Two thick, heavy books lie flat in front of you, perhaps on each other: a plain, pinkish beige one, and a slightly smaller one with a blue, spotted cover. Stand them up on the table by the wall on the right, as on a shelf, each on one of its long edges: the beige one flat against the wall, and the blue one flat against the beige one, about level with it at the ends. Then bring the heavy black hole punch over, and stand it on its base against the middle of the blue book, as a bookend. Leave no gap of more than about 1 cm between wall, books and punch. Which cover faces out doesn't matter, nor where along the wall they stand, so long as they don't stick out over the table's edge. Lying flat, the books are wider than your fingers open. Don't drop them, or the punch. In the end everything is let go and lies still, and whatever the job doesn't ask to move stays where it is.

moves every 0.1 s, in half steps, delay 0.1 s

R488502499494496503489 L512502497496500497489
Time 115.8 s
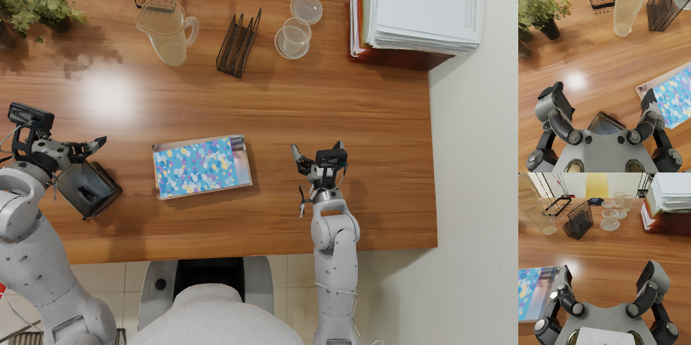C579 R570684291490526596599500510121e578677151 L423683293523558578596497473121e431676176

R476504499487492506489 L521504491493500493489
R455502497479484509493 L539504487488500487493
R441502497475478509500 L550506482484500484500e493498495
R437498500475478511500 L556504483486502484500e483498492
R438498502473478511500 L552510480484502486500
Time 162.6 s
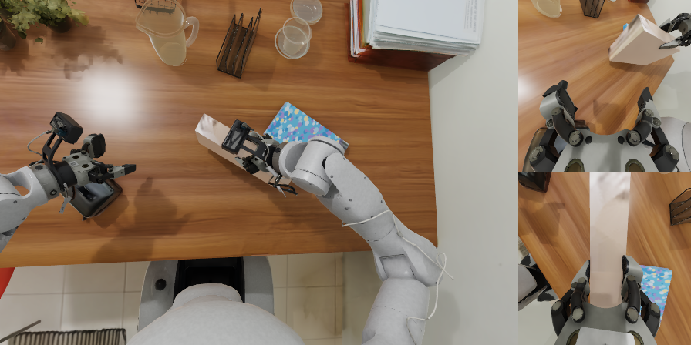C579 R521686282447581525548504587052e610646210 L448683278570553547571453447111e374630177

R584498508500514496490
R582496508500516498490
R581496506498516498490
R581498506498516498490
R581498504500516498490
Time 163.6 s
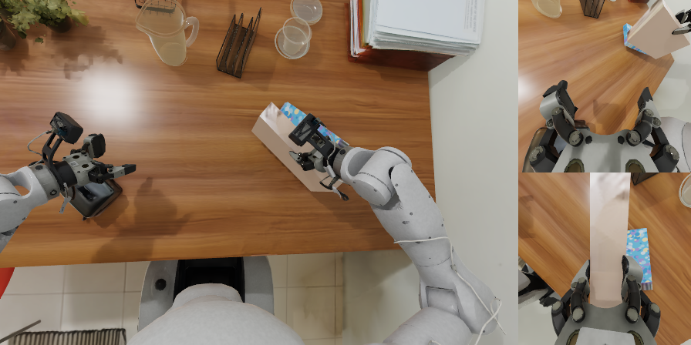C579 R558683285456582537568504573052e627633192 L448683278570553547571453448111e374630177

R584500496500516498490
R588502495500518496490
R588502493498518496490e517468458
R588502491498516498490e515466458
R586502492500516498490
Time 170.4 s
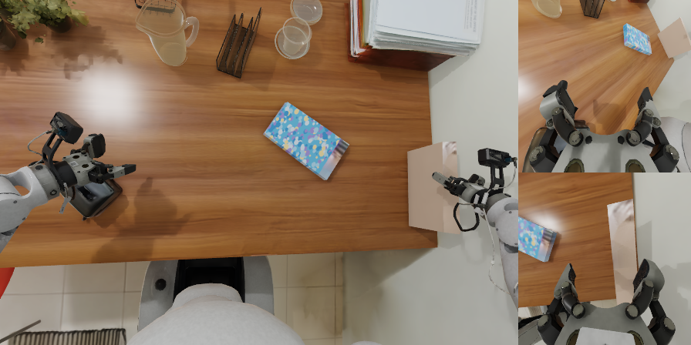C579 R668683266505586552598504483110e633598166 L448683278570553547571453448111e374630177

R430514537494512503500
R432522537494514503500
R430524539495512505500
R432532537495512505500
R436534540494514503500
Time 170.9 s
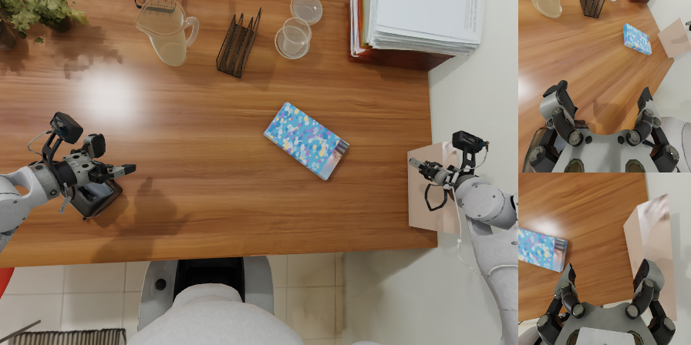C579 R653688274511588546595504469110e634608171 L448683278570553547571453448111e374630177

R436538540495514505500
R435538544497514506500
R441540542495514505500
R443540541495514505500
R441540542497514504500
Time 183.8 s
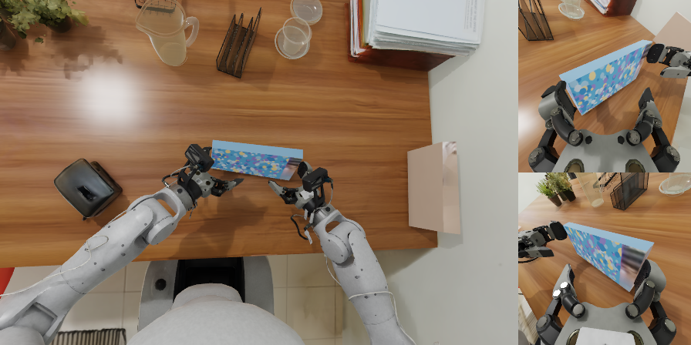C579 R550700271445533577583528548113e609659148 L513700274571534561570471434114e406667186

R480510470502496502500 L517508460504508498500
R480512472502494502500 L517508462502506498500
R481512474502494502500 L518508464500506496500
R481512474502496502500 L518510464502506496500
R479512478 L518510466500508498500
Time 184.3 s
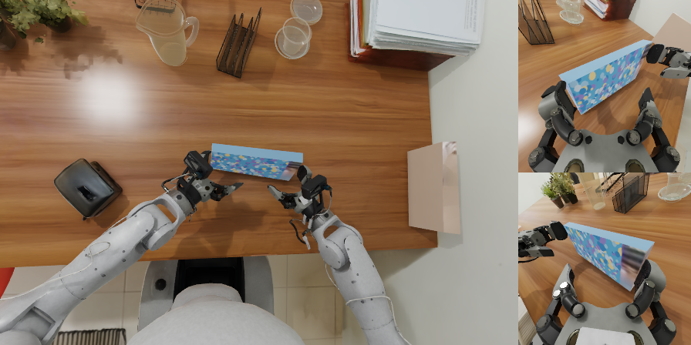C579 R550700268445528578583525550114e608658145 L513700271572530563570474433114e405667184

R482512482496496502500 L518508470496508498500
R482510482494494503500 L519508472494508499500
R482510482494494503500 L519508472494506499500
R482512482496494500507 L519508472494506499500
R482512484496494500500 L519508474496506498500
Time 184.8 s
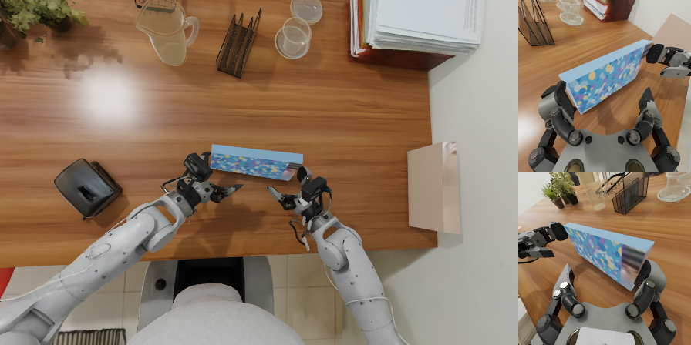C579 R550700268445528578583525550114e608658144 L513700271572530563569475432114e405667183

R482510484496496502500 L519508474496508498500
R482510484496496502500 L519508474496508498500
R479510478500496502500 L518506468500506498500
R479508474504494500500 L518506464504506498500
R480506470508494501500 L517504460508506497500
R480506468512494501500 L515504458512506497500
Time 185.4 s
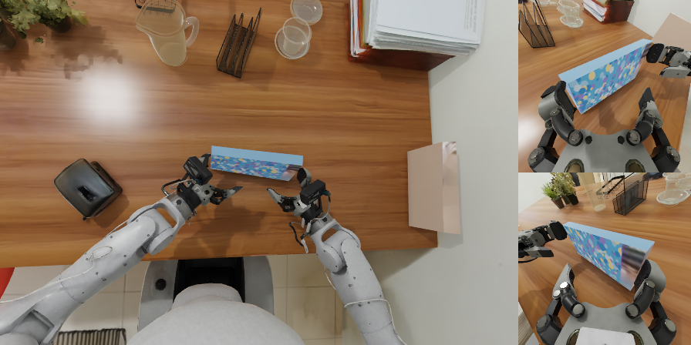C579 R549700266445525579583521551114e607658143 L512700269572527564569478431115e404666181

R479504474506496501500 L516502464505506495500
R479504476506496501500 L516502468505506495500
R479504476510496501500 L516502468510506497500
R479504476508496503500 L516502468508506497500
R479502478508496503500 L516500468507506495500
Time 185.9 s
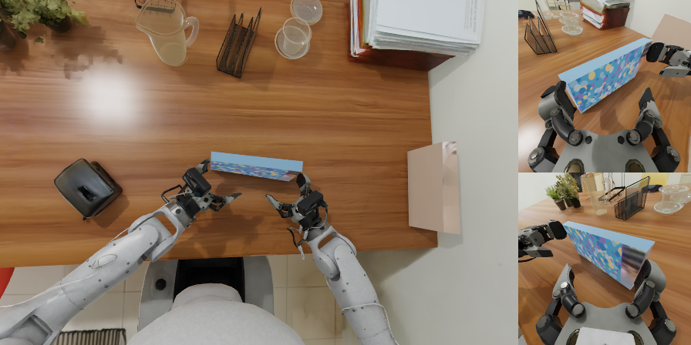C579 R549701263445518582584515553114e606657140 L512701265573520566569484429115e403666179

R479504476508494501500 L516500468509506495500
R479502480504494502500 L517500474506506497500
R480500486 L518498480500506498500
R480500488 L518496482498506498500
R480500488 L518496482498506498500
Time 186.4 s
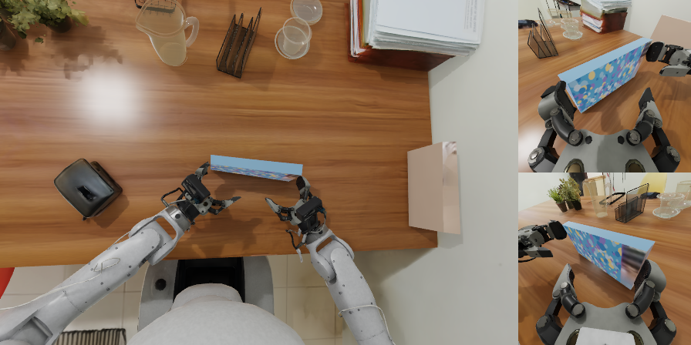C579 R549701261445515582584512553114e605657139 L512702264573516566568487428115e403666178

R480500488 L518496482498506496500
R480500488 L518496482498506496500
R480500488 L518496482498506496500
R480500488 L518496482500506498500
R490500487 L508496483
R498500486 L498496484498506498500
R514500486 L484496488
R529500490 L473496495
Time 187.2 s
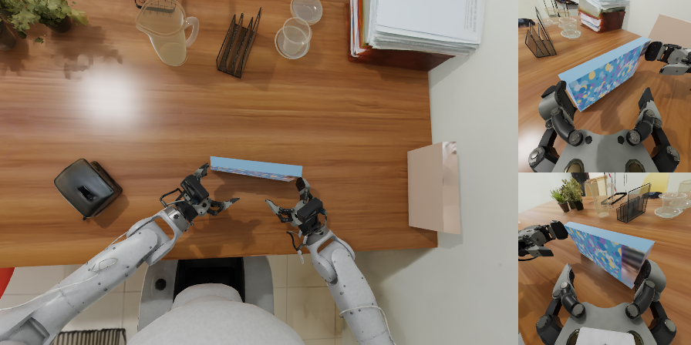C579 R549701259443515581582514556112e607655139 L511702262575517564566486426112e401664178

R531476504484496500500 L459482509
R524454513468492502500 L448472518
R514430518468488502500 L446464521
R512432517466488500500 L446466519
R508438519466488498500 L444468517
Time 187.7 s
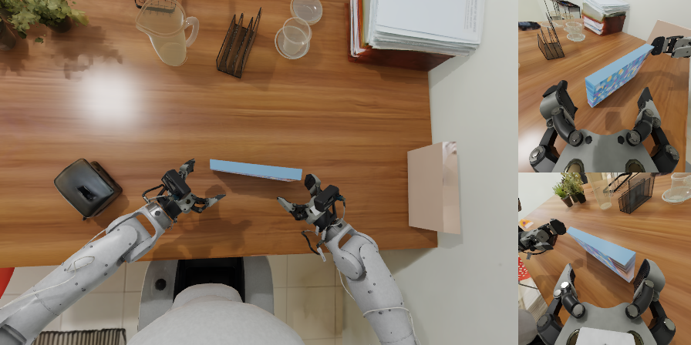C579 R555691262437533571578532554111e616647144 L499695265575516564566485426111e393658177

R504442520468488500500 L442472517498498500500
R494456521481482490490 L440474517490494501500e468466488
R486470520496476482490 L439476515482494502500e468464486
R478486515504470479478e527478569 L439478513480494502500
R475496513505468477483 L437482512480492502500
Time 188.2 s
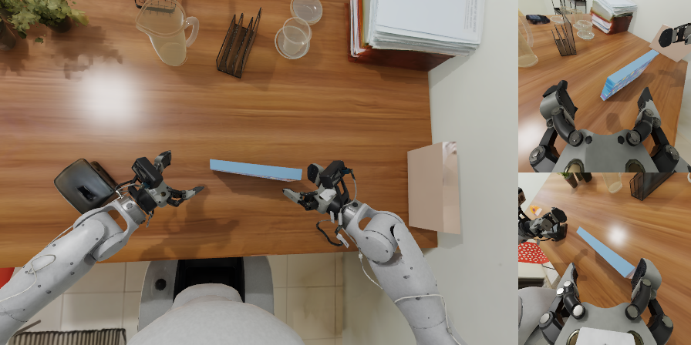C579 R551683265430549552570534563096e626640158 L484688270573524565569478431111e384648176

R472500516507468477490 L437484510480492502500
R468500518509468477500 L437484510480492502500
R466500518509468477500 L435484512480492502500
R462496521509468479500 L435484510478494503500
R460494521508468481500 L437484510478494505500
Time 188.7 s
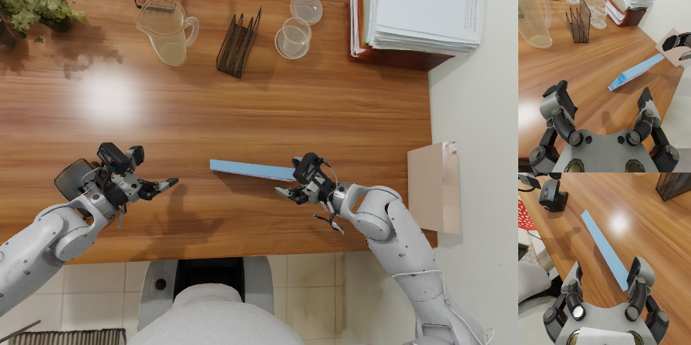C579 R543685267429563533553517583086e626643174 L468684273568537564573465442111e376636176

R460494521508470483500 L439486510480494504500
R474494515507482491500 L463492507490496503500e490470497
R471496514507482489500 L486498502e499496494
R469504512506474481500
R462498515508470483500
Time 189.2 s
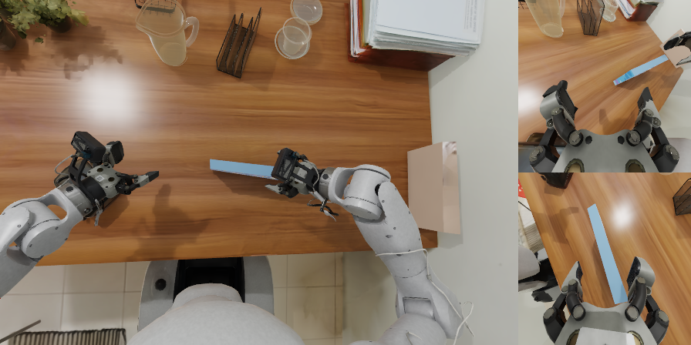C579 R535686269433572520535506594086e619650187 L460682275565543562576462447111e373627176

R466498516506476485500 L502502498
R471498514505482487500 L502502498
R483498508503488494500
R487498506503490496500
R489502505503490492500e499484526
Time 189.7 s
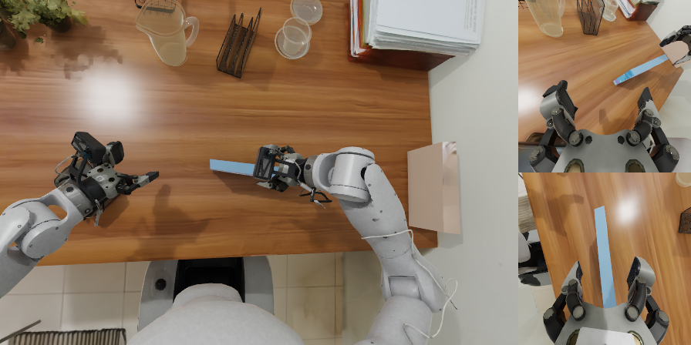C579 R530686271438578512520500598086e614652198 L460682275565543562576462447111e373628176

R485500506503488492500e498480532
R489500507503490492500
R487502508503490492500
R486500504501490494500
R492500503e504482516
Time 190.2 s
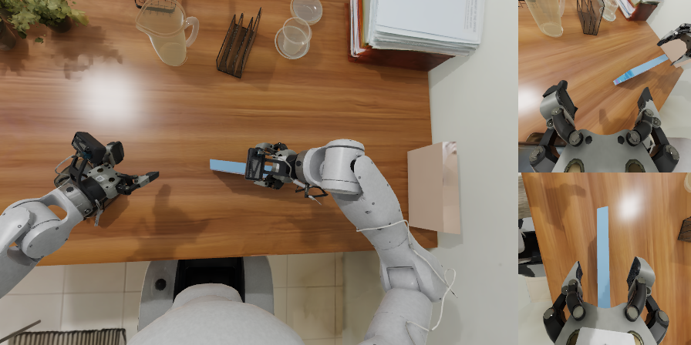C579 R527687272443582508510497599086e612650204 L460682275565543562576462447111e373628176

R496498502e509482507
R504500502
hold
hold
hold
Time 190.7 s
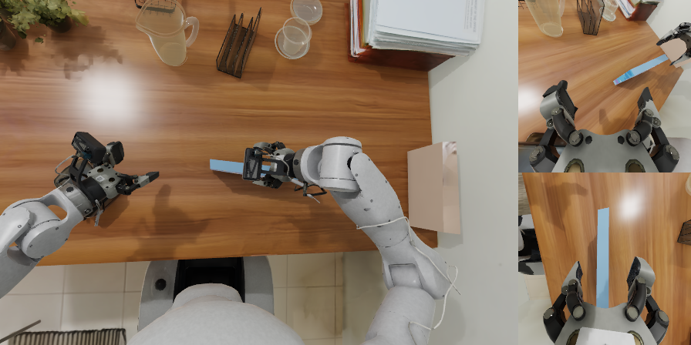C579 R526687272443582508509497600086e612648205 L460682275565543562576462447111e373628176

hold
R498520498
R496540497
R497554494
R495554493
R497554494
R497552494e499506494
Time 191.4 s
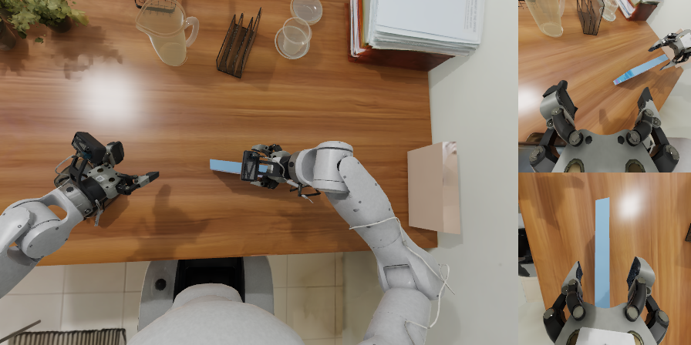C579 R526698272443582509510496599086e611651203 L460682275565543562576462447111e373628176

R497542494498498500474e502500498
R502534498500498500474
R502516502500500500460
R502508498498500500460
R498502498500500500460
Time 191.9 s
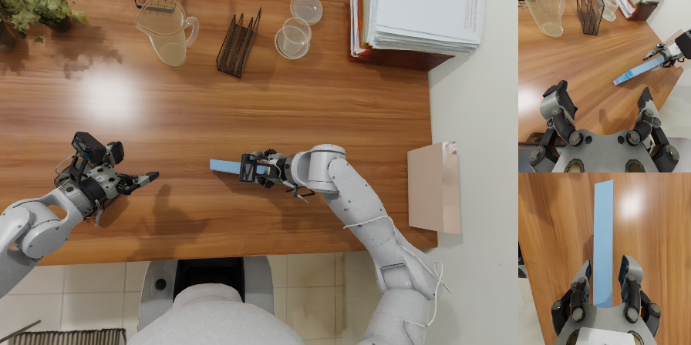C579 R526704272442581508509497600034e611652202 L460682275565543562576462447111e373628176

R500502498500500500466
R500502498500500500469
R498502498500500500469
R498502498500500500469
R500492498
R500482498
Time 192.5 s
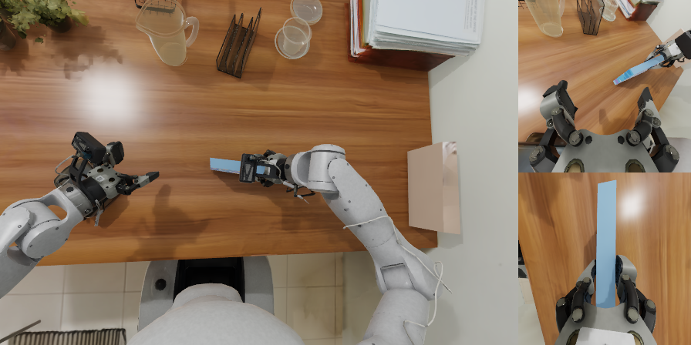C579 R526704271443582508509497600032e611652202 L460682275565543562576462447111e373628176

R498452500
R497424504
R493438509e512472515
R497470510e507484509
R498490504
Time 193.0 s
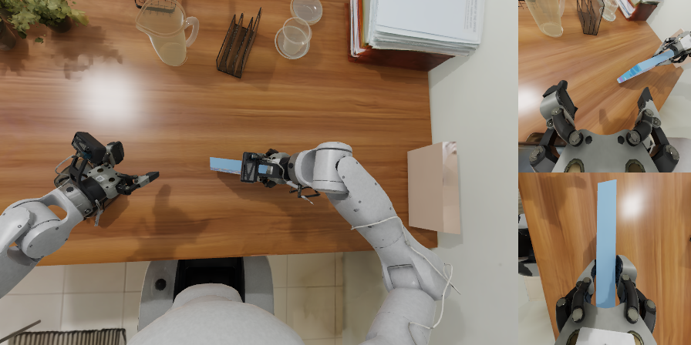C579 R526696271443582507509498600032e613648204 L460682275565543562576462447111e373628176

R497490504
R497490504
R497490504
R496490502
R496492502
R498494500
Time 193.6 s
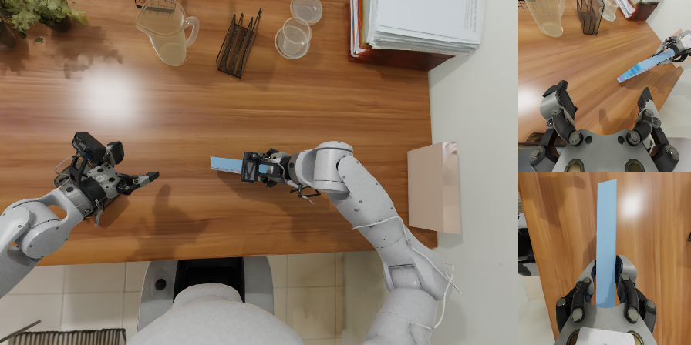C579 R526695271443582507509497600032e613648204 L460682275565543562576462447111e373628176

R498498502
R498498500
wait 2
R513498506500504500490
R526496513500508500490
R549496522500516498490
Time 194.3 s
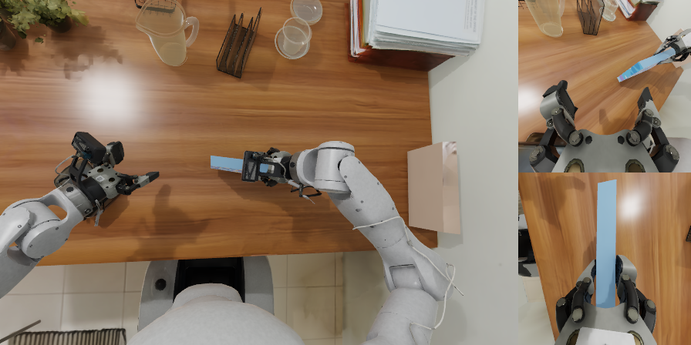C579 R528694272443581509511497599032e615647203 L460682275565543562576462447111e373628176

R564496526500522498490
R574496527500524498490
R574496525498524500490
R573496523498524500490
R575496521500524498490
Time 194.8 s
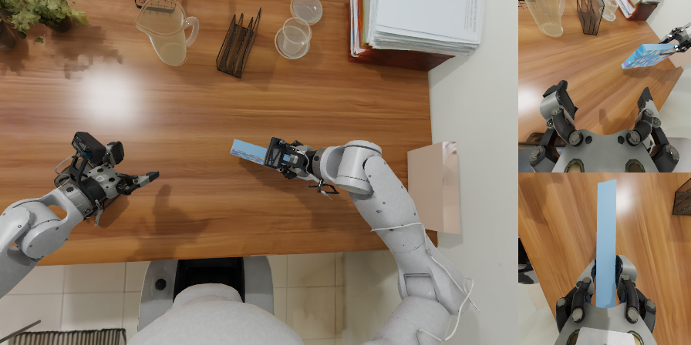C579 R544692279445581520530497595032e620642197 L460682275565543562576462447111e373628176

R577498517500524498490
R576498515500524498490
R576498511498524498490
R578498509498524500490
R579498506500526500490
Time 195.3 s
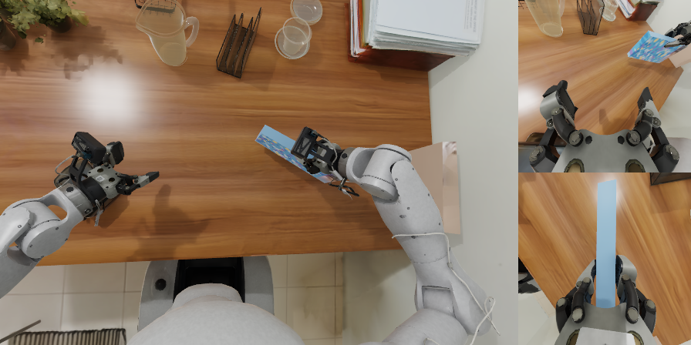C579 R562690283450581531549497587032e626636190 L460682275565543562576462447111e373628176

R583500504500526498490
R580500498500524496490
R578500496498524498490
R580500492498524498490
R581502490500524498490
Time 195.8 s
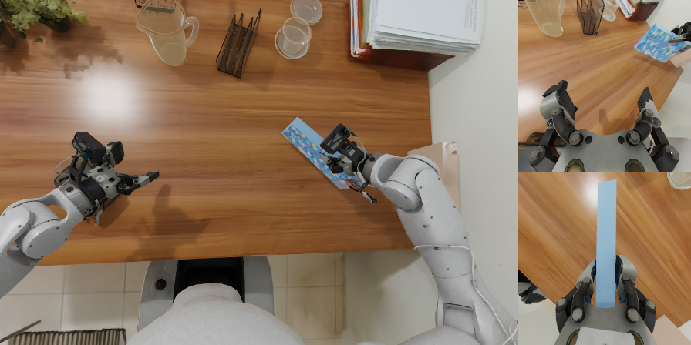C579 R580689284458581541567498574032e631627182 L460682275565543562576462447111e373628176

R583502486500524496490
R580502482498524496490
R580502480498524498490
R580502478498524498490
R581506472498522496490
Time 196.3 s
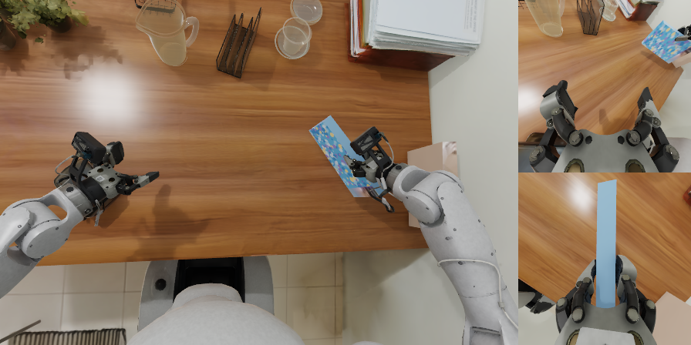C579 R599688281467581549581498558032e634614174 L460682275565543562576462447111e373628176

R579506470498522496490
R579506468498524496490
R579506468498524496490
R581506468498522496490
R581506470498522496490e493446491
